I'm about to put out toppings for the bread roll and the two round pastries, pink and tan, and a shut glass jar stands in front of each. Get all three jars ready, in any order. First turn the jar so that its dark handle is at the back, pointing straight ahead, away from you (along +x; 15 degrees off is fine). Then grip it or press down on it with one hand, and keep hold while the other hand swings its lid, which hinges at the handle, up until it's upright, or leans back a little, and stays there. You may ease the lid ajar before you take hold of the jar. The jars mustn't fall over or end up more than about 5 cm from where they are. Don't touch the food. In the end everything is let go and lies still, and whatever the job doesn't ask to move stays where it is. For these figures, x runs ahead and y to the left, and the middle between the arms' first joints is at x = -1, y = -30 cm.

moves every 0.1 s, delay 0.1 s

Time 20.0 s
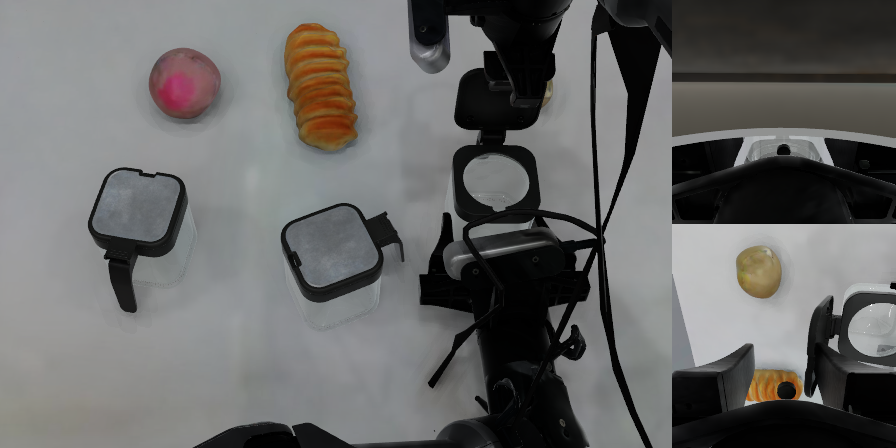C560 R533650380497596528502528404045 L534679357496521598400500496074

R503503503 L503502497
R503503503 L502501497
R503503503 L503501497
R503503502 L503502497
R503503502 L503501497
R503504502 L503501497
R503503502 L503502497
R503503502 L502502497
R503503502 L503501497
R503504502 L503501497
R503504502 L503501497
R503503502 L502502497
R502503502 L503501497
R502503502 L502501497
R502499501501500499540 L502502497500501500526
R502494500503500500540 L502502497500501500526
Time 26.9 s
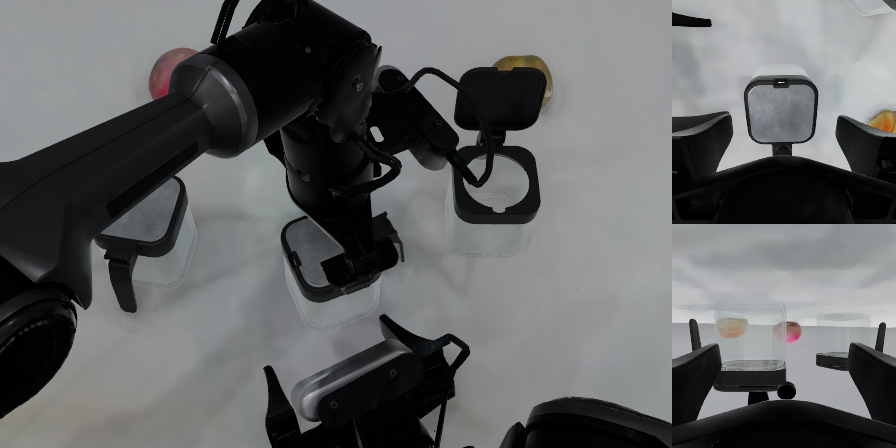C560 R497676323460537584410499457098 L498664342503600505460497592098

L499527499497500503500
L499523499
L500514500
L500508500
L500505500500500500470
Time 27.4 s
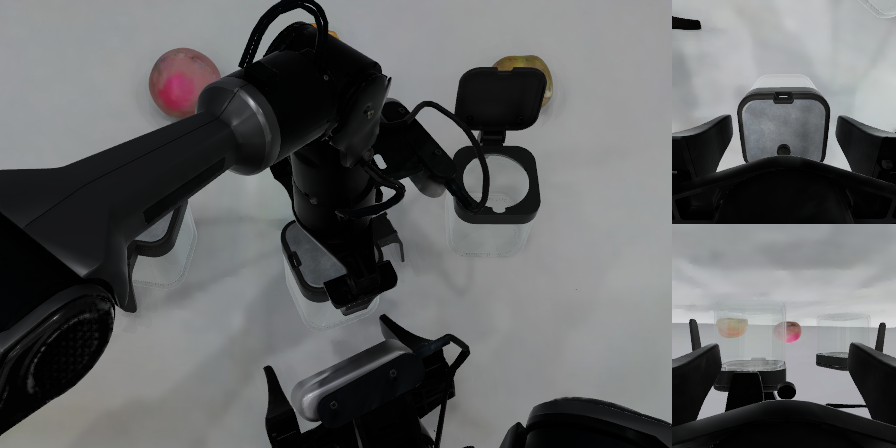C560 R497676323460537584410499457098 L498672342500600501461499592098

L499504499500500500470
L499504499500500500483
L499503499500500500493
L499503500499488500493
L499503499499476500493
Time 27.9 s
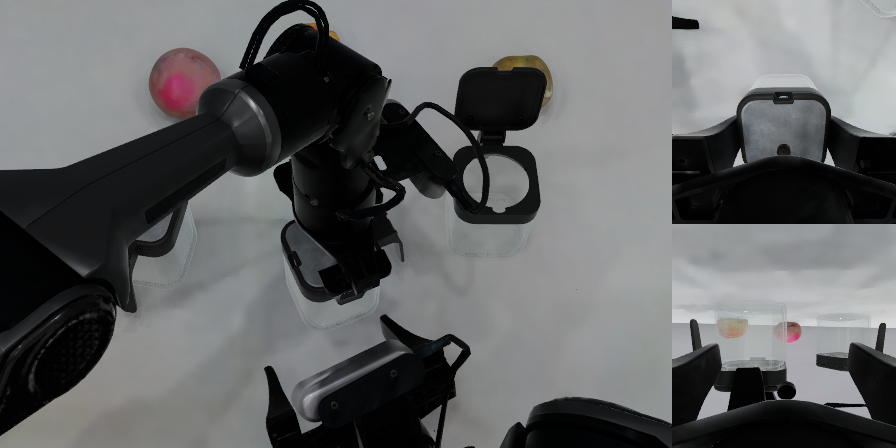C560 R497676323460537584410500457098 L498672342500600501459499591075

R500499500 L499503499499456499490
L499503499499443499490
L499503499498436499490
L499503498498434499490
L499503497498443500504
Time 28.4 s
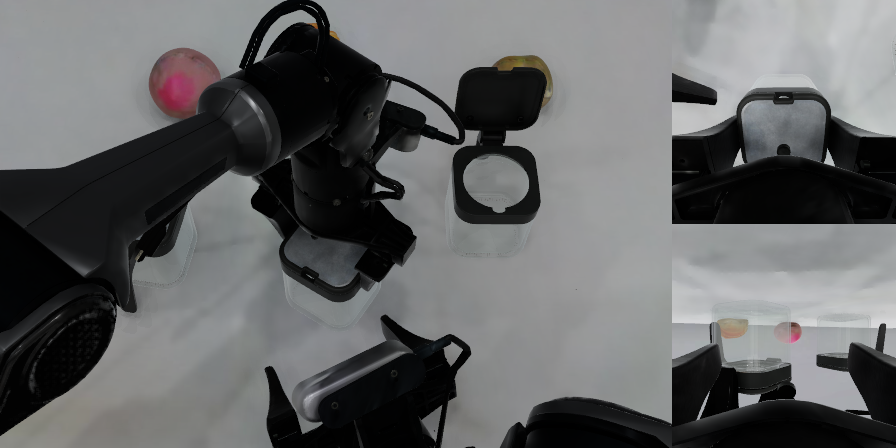C560 R497676323460538583410500457098 L498672343501600501408500539075

L499503498499453500500
L500503497499472500490
L500504497499486500490
R500500503500503500500 L500504496499495501525
R500501506501506500500 L501503496499498501525
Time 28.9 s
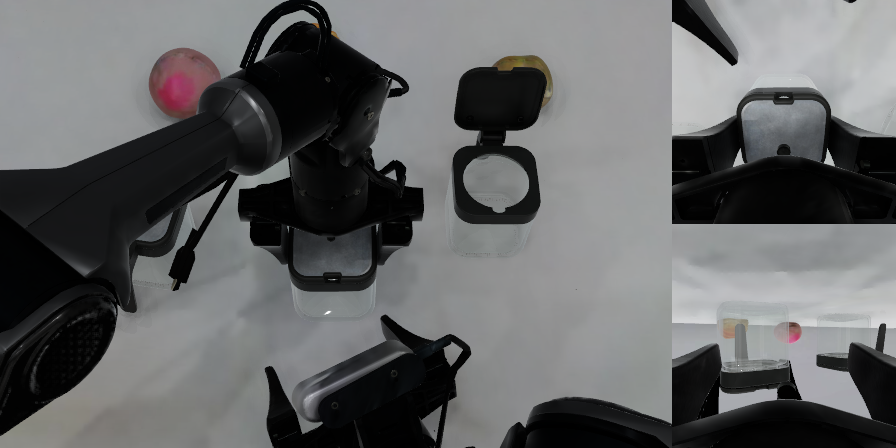C560 R497676323460538584410500457098 L498672343501600501400501499084

R500502511502512501500 L501494496500499500515
R500505515502515501500 L501483496
R501507517502518500500 L501473497503500498500
R502509518503520500500 L501464497505500496500
R502509517503520500500 L502468498505510496500
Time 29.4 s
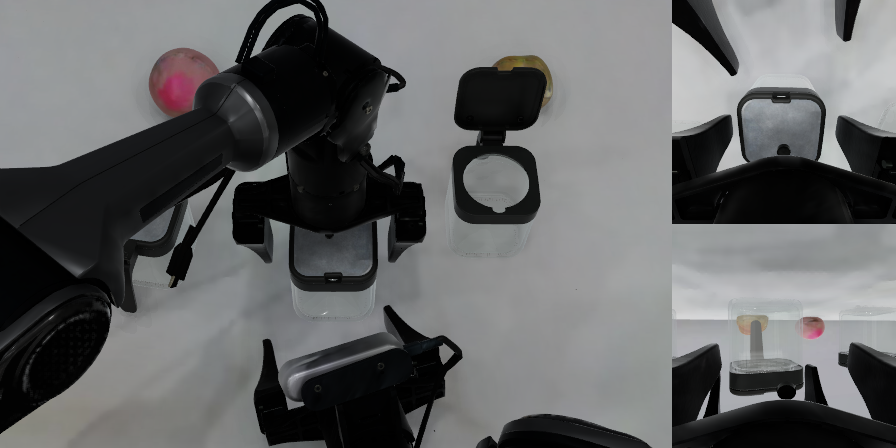C560 R497676329477533592403499476098 L498666343502600503400502498098

R503508516502519500500 L502477497503520498500
R503506513502515499500 L501489495501536500500
R502505511502512499500 L501495495500546500500
R501503507501507499500 L502496496501552499500
R501501504501504499500 L501496496502553498500
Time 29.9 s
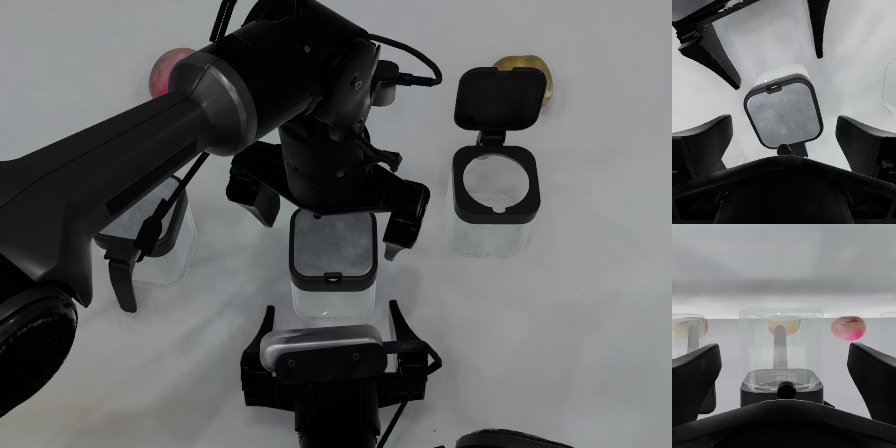C560 R498679334496531595400499496098 L498662343505600503410503544098

R500500502 L501496497503554498500
R499500502 L501496497503554497500
R499500502 L501496497503554497500
R499499502 L502496496504554497500
R499499502 L502496496504546497500
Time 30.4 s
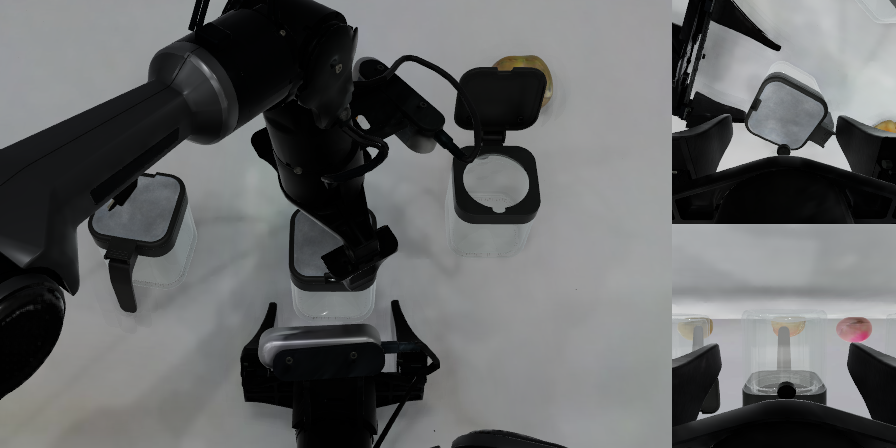C560 R498679334497531595400499498098 L498662342510599501466503594098

R499500502 L502496496503538497500
R499499502 L502496496502522497500
R499499502 L501497496500510498500
R499499502 L501497496499503498500
R499499502 L500496496
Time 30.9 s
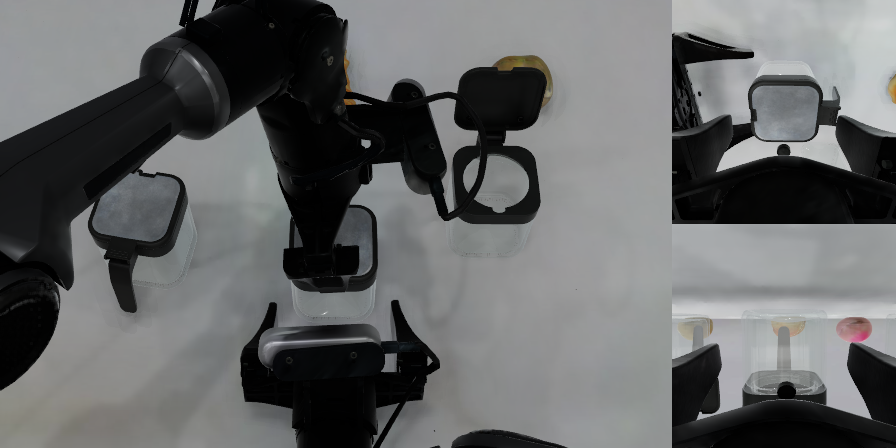C560 R498679334497531595400499498098 L498662342513599500498500600098

R499499502 L500497497
L501497497
L501497496
L501497496
L501497496
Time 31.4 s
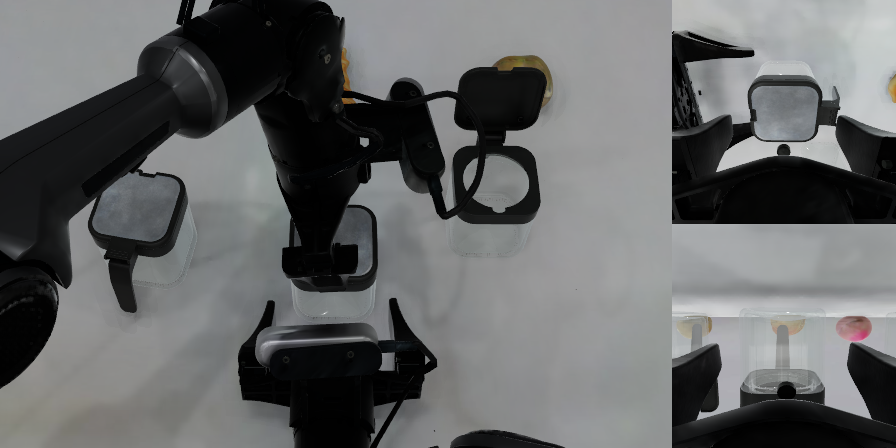C560 R498679334498530595400500498098 L498662342513599500499500600098

L501497496
L501497496
L501497497
L501498498
hold
hold
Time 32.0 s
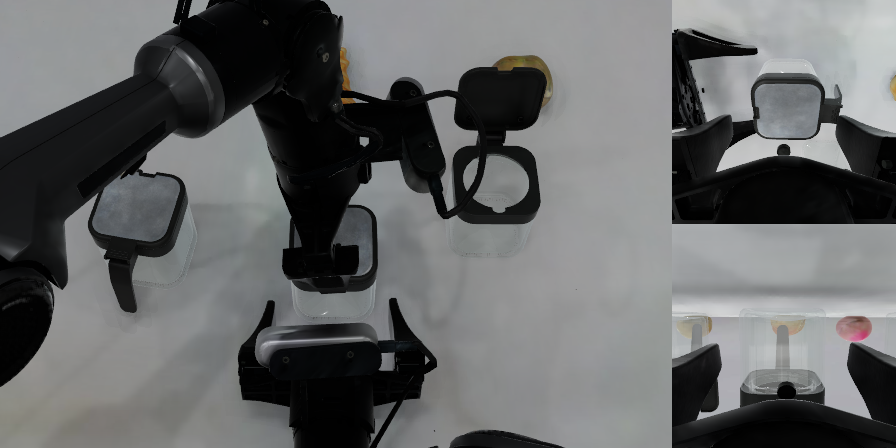C560 R498679334498530595400500498098 L498661342514599499499501600098

hold
R501501506 L501500501499500498500
R501502511502500500500 L502500502497500496500
R501502516 L502501503497500496500
R499502518503499500500 L502502503497500496500
R497501513502498500468 L501506503
R497500507501498500468 L500511502
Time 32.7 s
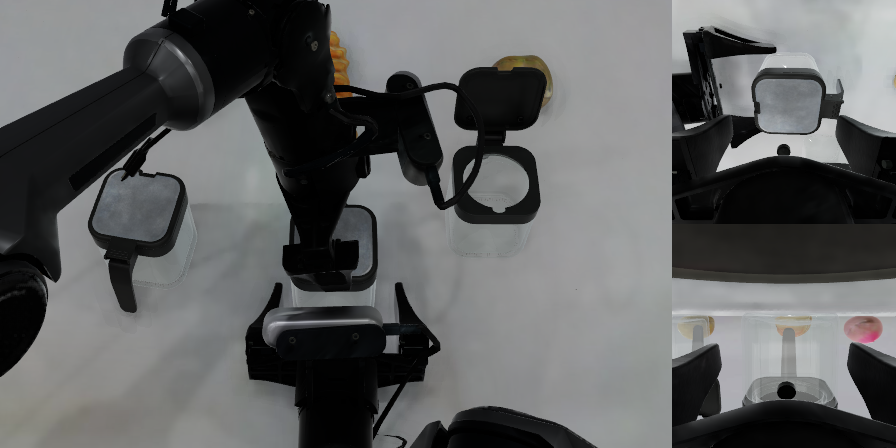C560 R500680340500528596400500500085 L499660342519598497499504600098

R496499502501498500482 L501518501
R497499501500498500493 L501524501
R497499501500498500493 L501527501
R497499500500498500493 L501527501
R497499500 L500521502
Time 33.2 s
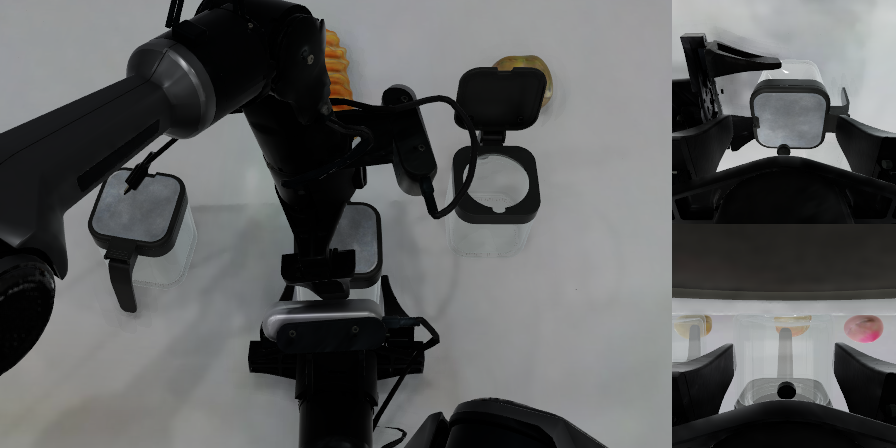C560 R500680341499528596400500499075 L499665342520598496499504600098

R496499499 L499521502
R495500498 L498518504
R495500498 L497516506
R495499498 L496512508
R495500498 L494509509498500503500
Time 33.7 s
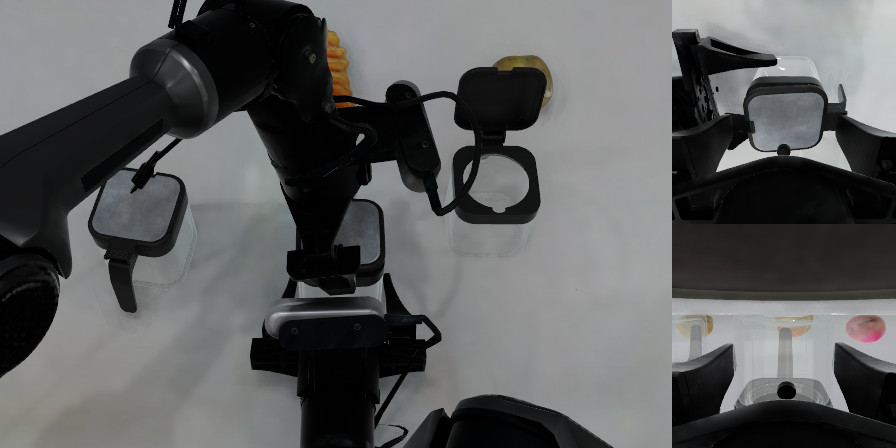C560 R500680341500528596400500500075 L501665344521598498500503600098

R495500498 L493499509502500504500
R495499498 L493489509505499505500
R496500498 L494478513509499505500
R496500498 L498468516511499504500
R496500498 L501465519513499503484
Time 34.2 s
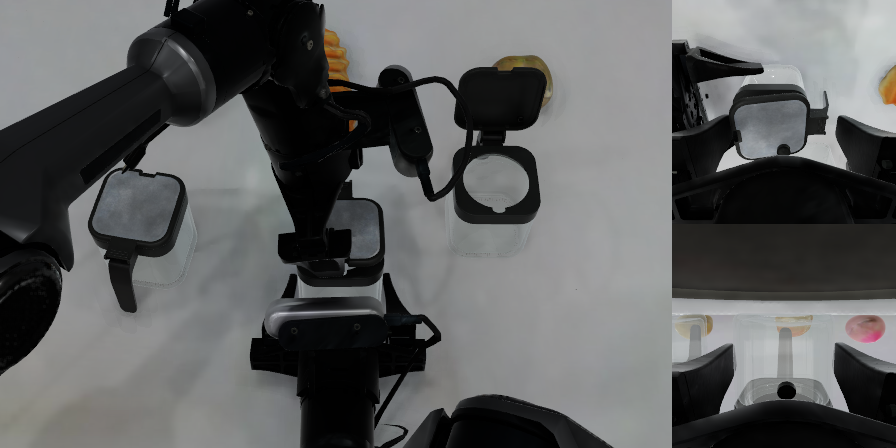C560 R500680341499528596400500499075 L498661347516599502499498600099

R496500498 L501466523515498503484
R496500498 L501471530517498503475
R496500498 L500475537519497503481
R497500498 L500484539518498503478
R498500498 L500491536515498503486
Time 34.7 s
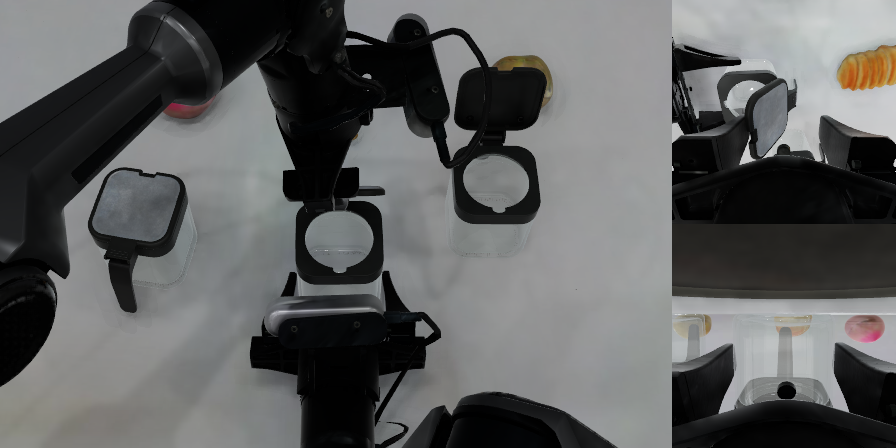C560 R499680342499527596400500499075 L498650355512597519498481598058

R498500498 L501499528510499502488
R498500498 L501504521506499501493
R499500498 L501504515503499501500
R499500498 L500503513
L499502510
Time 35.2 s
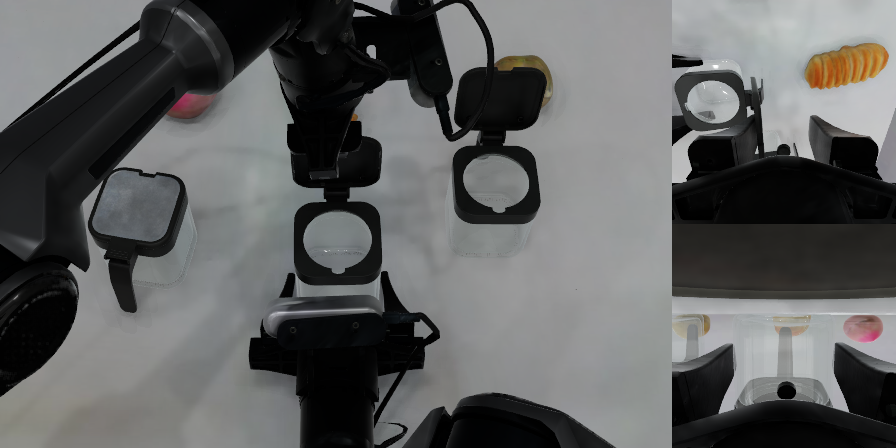C560 R499680341498527596400500498075 L499650362510596526497474596046

L498502507
L497502505
L497502505
L497502505
L497502505
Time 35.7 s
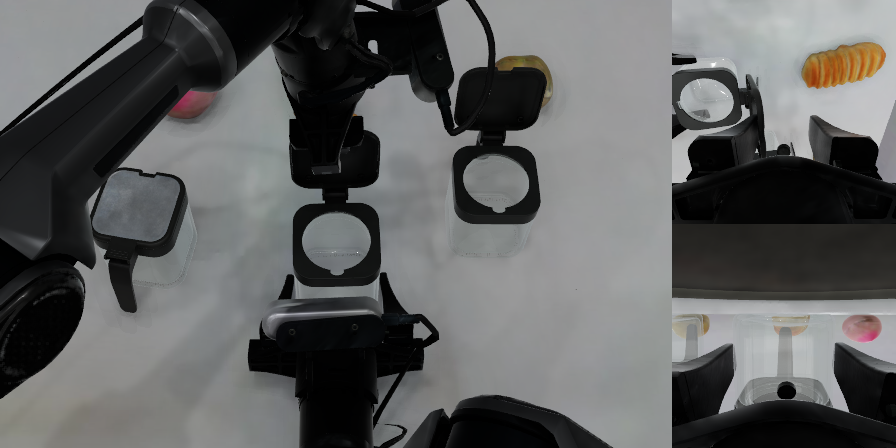C560 R499680341498527596400500498075 L499650363510596526497474596046

L497502505
L497502505
L498502504
L498502503
hold
hold
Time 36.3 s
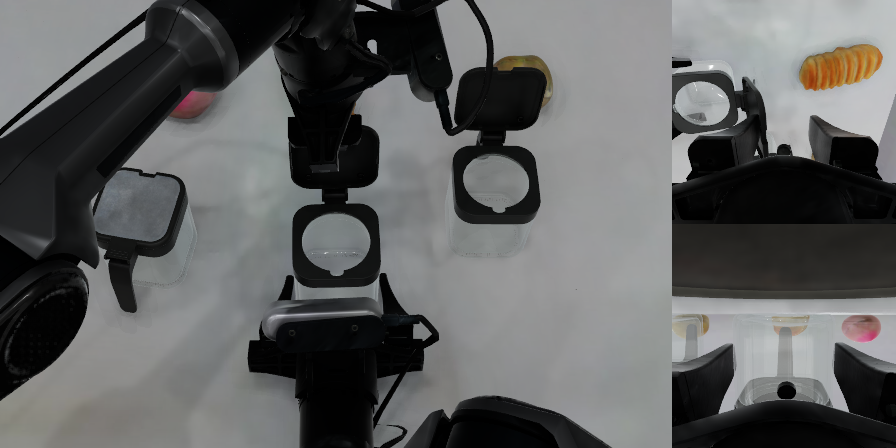C560 R499680341498527596400500498075 L498651364509596527498473596046

hold
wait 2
R500500500500500501525 L500496499501500499540
R500500500500500501525 L500491498503500498540
R500498498500499500515 L499485497503500498538
R500495496499497500500 L500478497504500497518
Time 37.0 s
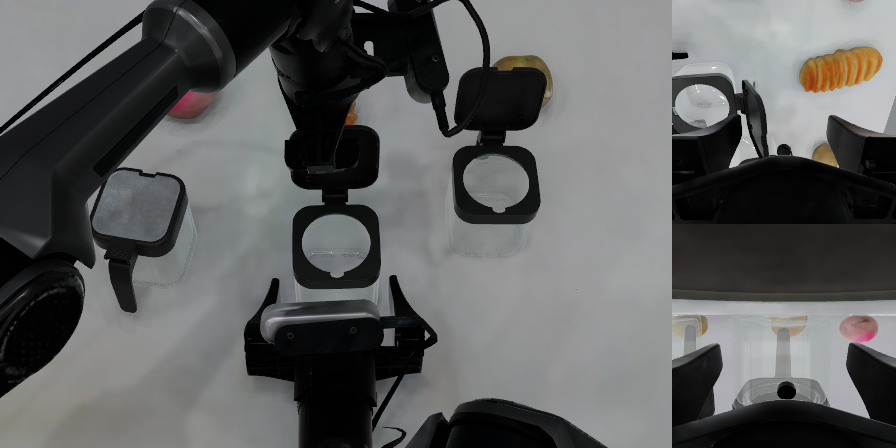C560 R498680340497528596400500497098 L497650363509596528498472596093

R500493488498491499500 L501472497505500496506
R499492481497485499500 L501470496505500496500
R497492473495479499500 L501471495505500496500
R495491467494474499500 L501473494504500497500
R483491468489479514500 L495482493501494496500
